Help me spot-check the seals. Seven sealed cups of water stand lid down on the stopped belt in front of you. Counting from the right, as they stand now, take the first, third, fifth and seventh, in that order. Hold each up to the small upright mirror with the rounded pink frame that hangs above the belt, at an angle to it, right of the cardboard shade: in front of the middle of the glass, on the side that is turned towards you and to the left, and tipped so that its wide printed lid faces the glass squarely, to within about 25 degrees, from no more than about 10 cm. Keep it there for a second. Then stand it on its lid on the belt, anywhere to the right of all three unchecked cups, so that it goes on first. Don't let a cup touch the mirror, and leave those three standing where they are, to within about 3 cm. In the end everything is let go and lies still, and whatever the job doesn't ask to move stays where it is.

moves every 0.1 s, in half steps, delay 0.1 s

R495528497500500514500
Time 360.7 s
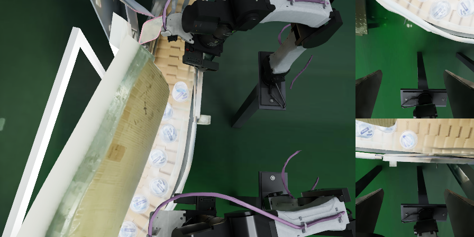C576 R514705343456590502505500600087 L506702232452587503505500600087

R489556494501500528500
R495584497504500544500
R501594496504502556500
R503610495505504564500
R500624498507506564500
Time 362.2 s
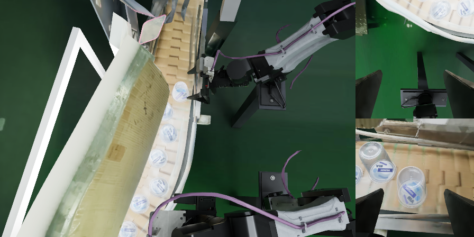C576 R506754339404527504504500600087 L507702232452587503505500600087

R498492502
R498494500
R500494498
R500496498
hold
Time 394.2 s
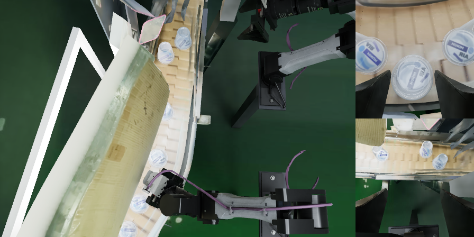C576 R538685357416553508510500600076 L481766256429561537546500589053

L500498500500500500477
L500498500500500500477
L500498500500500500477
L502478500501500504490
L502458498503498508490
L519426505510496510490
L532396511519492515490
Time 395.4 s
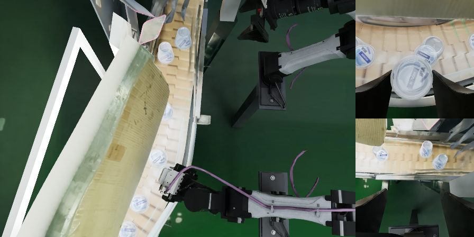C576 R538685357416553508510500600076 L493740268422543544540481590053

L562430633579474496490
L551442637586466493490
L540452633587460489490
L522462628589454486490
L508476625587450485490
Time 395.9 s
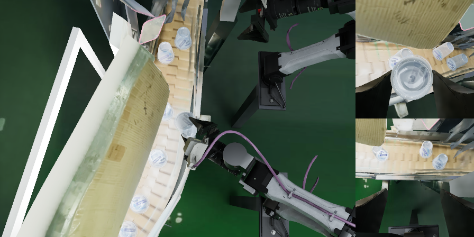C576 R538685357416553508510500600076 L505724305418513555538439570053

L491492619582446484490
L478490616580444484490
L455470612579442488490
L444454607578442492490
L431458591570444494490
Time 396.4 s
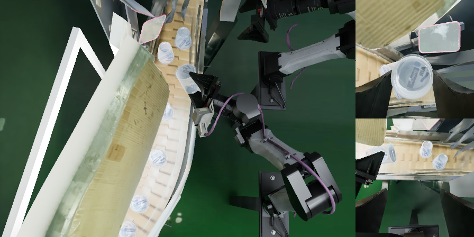C576 R538685357416553508510500600076 L503725338406497535518410540053

L428466578562446493490
L428470553552452493490
L432468538543456492490
L456474514529470493490
L477476498522482498490
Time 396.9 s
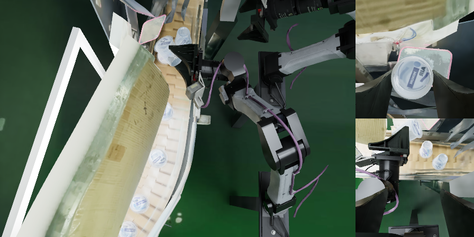C576 R538685357416553508510500600076 L490723354400495507506402518053

L490480490516490499490
L493482493510494500490
L493482497508496501490
L496484499506498501490
L496488499
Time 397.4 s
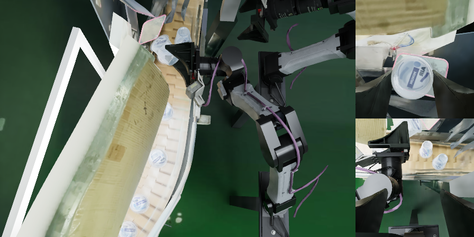C576 R538685357416553508510500600076 L489721352400495502505401512053

L498494498
L498494498
L498496500
L500496500
hold
hold
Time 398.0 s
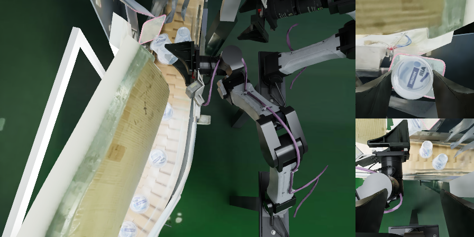C576 R538685357416553508510500600076 L489720353400495502505401511053

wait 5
L502508500489508504490
L506518499479516508490
L513534502459528507490
L516552501438536507490
L518544501430544506490
L521526502426550507490
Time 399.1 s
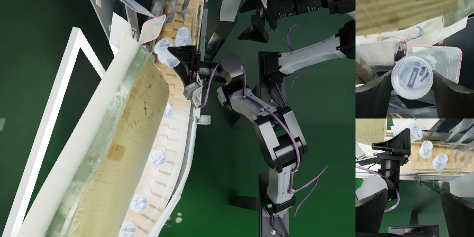C576 R538685357416553508510500600076 L491731352402498520509408539053

L526520508424554505490
L530526511422556506490
L533536513419558504490
L533542513418558504490
L529542515419558504490
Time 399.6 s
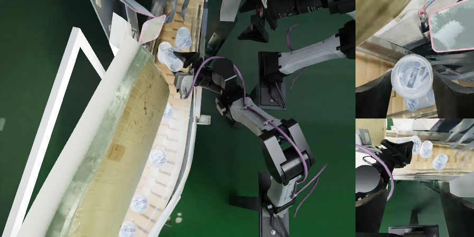C576 R538685357416553508510500600076 L496744353414524545524441577053

L522526522424558505490
L513508530432556508490
L506508535435556511490
L500530535437550511490
L498558533437546509490
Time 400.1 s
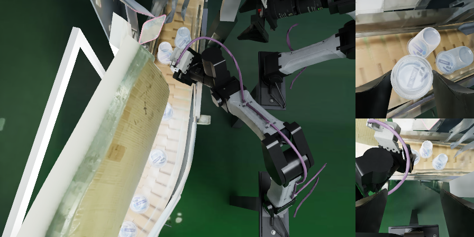C576 R538685357416553508510500600076 L499747357430547553548476585053

L493572530446538507490
L491566532457532508490
L498556525473524507490
L504550513485516507490
L507544505493510505490
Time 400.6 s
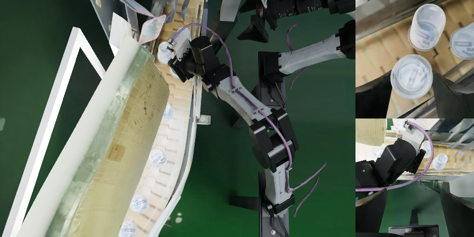C576 R538685357416553508510500600076 L497759361438559551562498578053

L509542503494506503490
L513548496492504499490
L515550491489504498490
L515544493490504500490
L515538493492504499490
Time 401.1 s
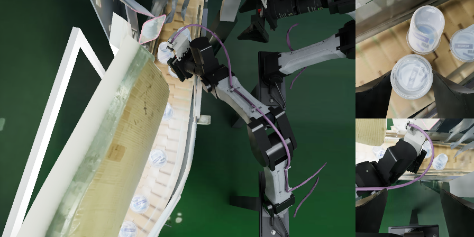C576 R538685357416553508510500600076 L497760362437559551562498578053

L513538494492504499490
L513538492492504499490
L511532494492504499490
L508520497494502499490
L502506500
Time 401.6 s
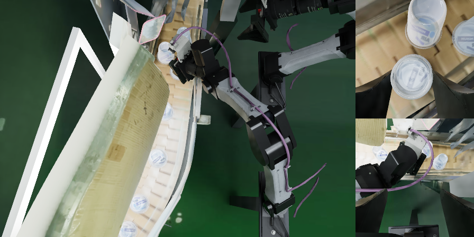C576 R538685357416553508510500600076 L499765361439561550564501577053

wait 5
L498504498
L498512498
L500512498500500500523
L500512498498500498523
L499510496498500498519
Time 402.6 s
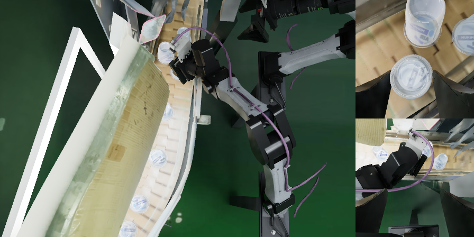C576 R538685357416553508510500600076 L499765361438560551564500577075

L499512496
L501512496
L501512496
L501512496
L505486493
L508462490500500500500
L519424482
L531384478507500503500
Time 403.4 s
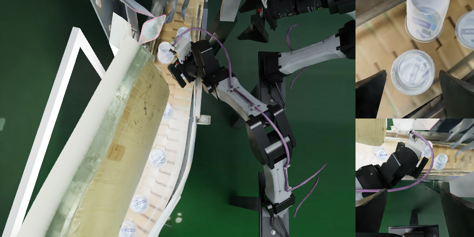C576 R538685357416553508510500600076 L501766358441565547564503577075

L534366453513500504500
L533370431521502504500
L526402396521500502500
L523430378518500501500
L503446357514498502500
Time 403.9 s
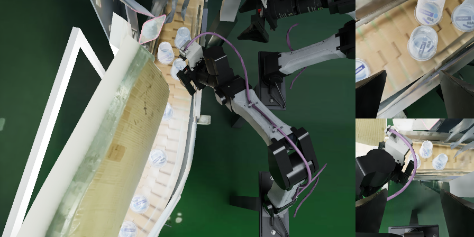C576 R538685357416553508510500600076 L508750342440561551564499577075

L494450349515498503500
L483452343513500506500
L476458342512502508500
L469466345510502508500
L465474350508504511500
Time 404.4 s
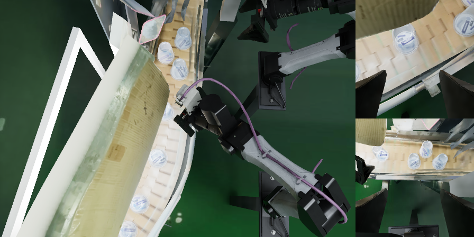C576 R538685357416553508510500600076 L502744306434558548557497582075

L462482354508506511511
L461486357506510511511
L457488361506512513507
L456488368505514515500
L453490372505514515500
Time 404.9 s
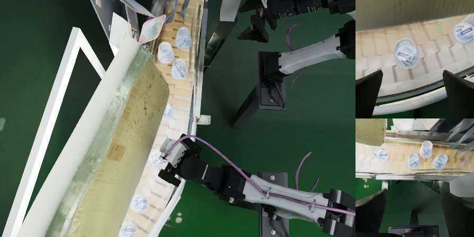C576 R538685357416553508510500600076 L490744270428555543550497587086

L448494375503516516500
L440500377502516514500
L428486377503516520500
L420476380504516524500
L418478382504516524500
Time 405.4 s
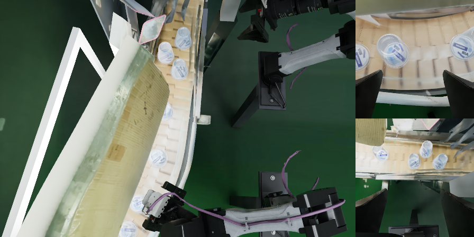C576 R538685357416553508510500600076 L476750236426553542547497588086

L420484394504516522500
L426488403503514520500
L438492426505514517500
L449494442505512515500
L468486469504512511500
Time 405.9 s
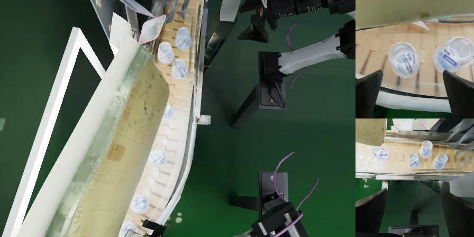C576 R538685357416553508510500600076 L463754218424548544549498587086

L482478489504510510500
L490470500502508512500
L492470501502506510500
L494474501504506510500
L494474499504506510500
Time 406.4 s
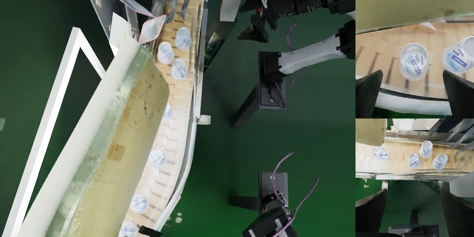C576 R538685357416553508510500600076 L462755217425547546551498586086

L493476497501504508500
L495482497501502506500
L498490498
L498494500
L498494498
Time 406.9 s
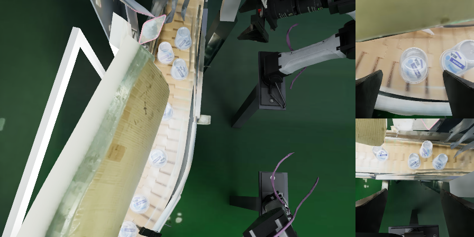C576 R538685357416553508510500600076 L461752216424544548553498585086

L498496498
hold
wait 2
L495506507
L491516516500502498500
L486536523
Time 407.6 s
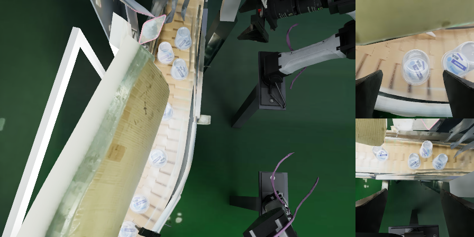C576 R538685357416553508510500600076 L460751216423543548553501585086

L480556526501502492500
L479572530502502489500
L479578530502502487500
L485564517502498489500
L489552508502496489500
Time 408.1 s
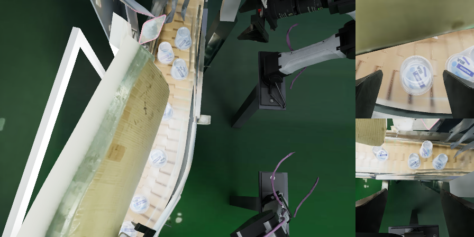C576 R538685357416553508510500600076 L456760219425543550555500583086

L495536505501494492500
L497526507501496492500
L499522508501496492500
L500524510501498492500
L500522510501498492500
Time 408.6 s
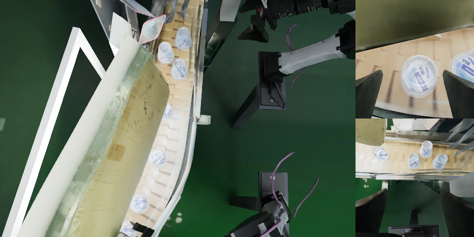C576 R538685357416553508510500600076 L455762218424543549554500584086

L500522510501498492500
L501520508501498494500
L503514504
L502508502
L502506502
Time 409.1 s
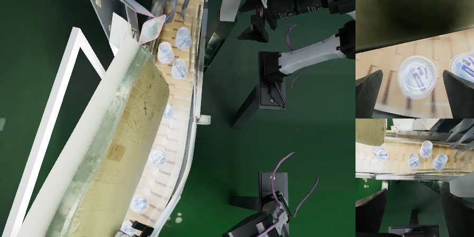C576 R538685357416553508510500600076 L455764219425545548553499585086

L502504502
L502504502
L502502502
L502502502
L502502502
L502502502
L502502502
L502502502
L502502502
L502502502
L502502502
hold
L502502502
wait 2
L502502502500500500460
L502502502500500500460
L502502502500500500461
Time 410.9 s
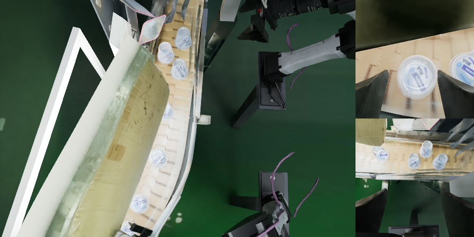C576 R538685357416553508510500600076 L455764220425545548553498585052

L500500500500500500478
L500500500500500500478
L500500500500500500478
L502480498500500502490
L504460497501498504490
L526428497503496506490
L548396496505492505490
L568364506510490508490
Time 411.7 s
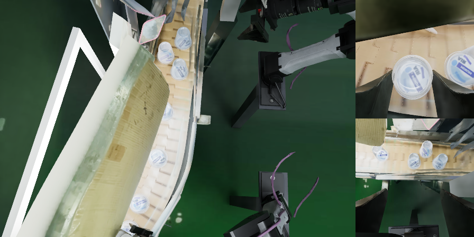C576 R538685357416553508510500600076 L461761222427547549552493585052

L571340510513488516490
L582344536521488515490
L588362564530488509490
L591384600541488503490
L588398619549486502490
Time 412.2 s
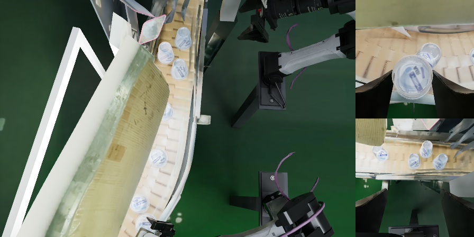C576 R538685357416553508510500600076 L477740230420539546544485589052

L578410645557486500490
L573420648560482498490
L567434649568476492490
L560442644572470491490
L549450638576464491490
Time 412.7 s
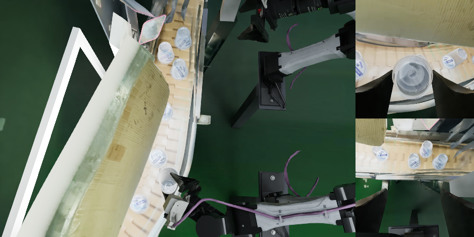C576 R538685357416553508510500600076 L493728266419520555543457579052

L537452630576458491490
L526456623578450490490
L514456615578444490490
L499462610578438490490
L488476604573434487490
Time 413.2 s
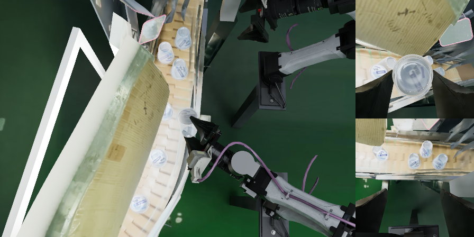C576 R538685357416553508510500600076 L506723305415498553536425556052

L478480603569430488490
L466460607570430492490
L454444606570430496490
L449450600566432496490
L438460586558436494490
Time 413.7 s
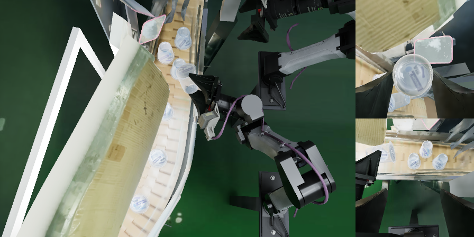C576 R538685357416553508510500600076 L503724336403489522518407533052

L432466577552440493490
L428464555543446492490
L432466542537454489490
L456468516527468493490
L475460494526480499490
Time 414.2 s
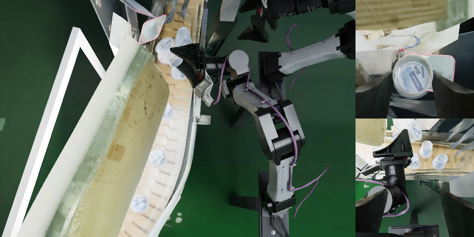C576 R538685357416553508510500600076 L492725352401493491505402520052

L485464486521486502490
L488466492516490501490
L489466496513494502490
L489464496513496504490
L493470497511498504490
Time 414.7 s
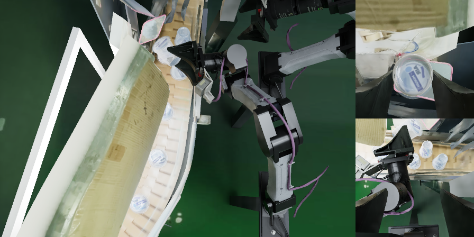C576 R538685357416553508510500600076 L491723352401494486504401514052

L495478497507498503490
L496486499
L497492496
L497496496
L498498498
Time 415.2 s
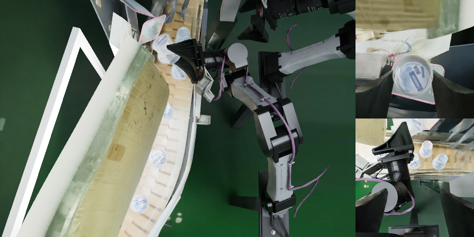C576 R538685357416553508510500600076 L491720352401493485506401511052

hold
hold
hold
hold
hold
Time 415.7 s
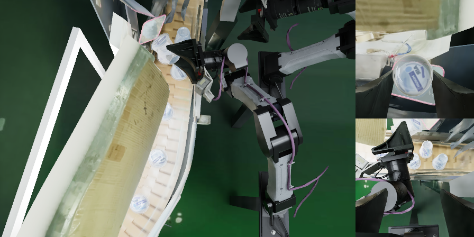C576 R538685357416553508510500600076 L491720351401493485505401512052

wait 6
L509510492488506500490
L520522484474512501490
L532542472449522497490
L541544466434528493490
L546532463425536491490
